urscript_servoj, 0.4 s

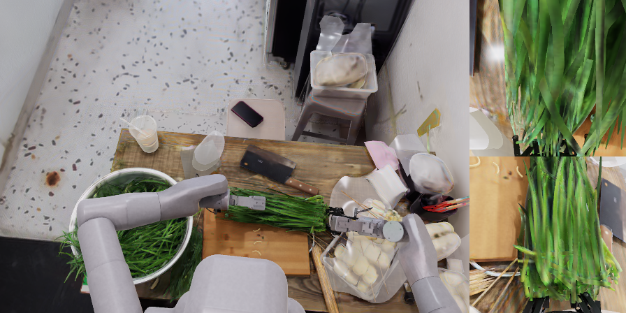R joints 11 61 -31 -84 12 -19 49, 403 -263 46, 31 70 -64, 92 -6 38, 24. L joints -76 31 101 -97 -22 65 -30, 451 90 35, 35 -1 -94, -94 1 -35, 0. Camera -21 16 1277, 46 2 -89, 7 -100 1
servoj([0.1909, 1.0702, -0.5482, -1.4745, 0.2083, -0.3388, 0.8608]) # right
rq_move(168) # right
servoj([-1.3322, 0.5336, 1.7662, -1.6946, -0.3911, 1.1273, -0.5295]) # left
rq_move(255) # left

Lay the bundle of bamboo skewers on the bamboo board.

servoj([0.1837, 1.1077, -0.5315, -1.4995, 0.2406, -0.3302, 0.8747]) # right
rq_move(170) # right
servoj([-1.3685, 0.5468, 1.7696, -1.7129, -0.3959, 1.1366, -0.5597]) # left
